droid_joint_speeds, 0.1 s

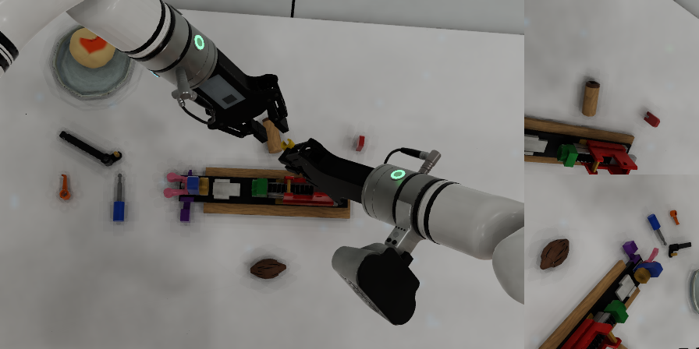R joints 83 75 -21 107 138 30 58, 338 -7 146, 35 62 -70, 43 55 71, 8. L joints -66 -93 -62 -45 -99 78 136, 371 23 169, -20 -53 -83, 34 -83 44, 21. Camera 159 19 910, 21 1 -98, 5 -100 0

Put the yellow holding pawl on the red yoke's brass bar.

[-0.41, -0.16, 0.49, -0.33, -0.47, -0.79, 0.72, 0.96, 0.00, 0.00, 0.00, 0.00, 0.00, 0.00, 0.00, 0.68]
